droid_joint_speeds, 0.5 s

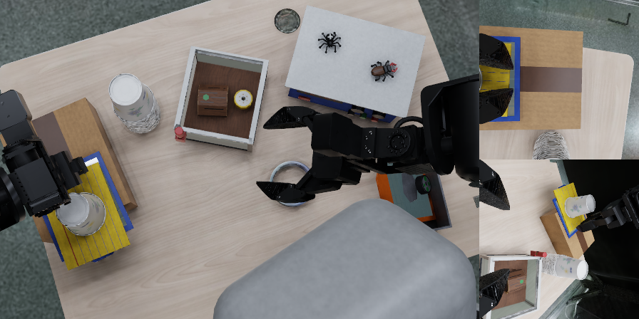R joints -58 -66 99 -131 -54 18 -8, 310 -34 212, 32 69 -64, 91 -42 0, 81. L joints -14 37 -16 -94 105 65 70, 398 278 104, 20 3 -98, 12 -99 0, 26. Camera 157 50 1233, 15 -5 -99, -31 -95 0

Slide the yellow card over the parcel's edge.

[0.00, 0.00, 0.00, 0.00, 0.00, 0.00, 0.00, 0.12, 0.01, 0.01, 0.01, -0.02, 0.02, 0.00, 0.02, 0.73]
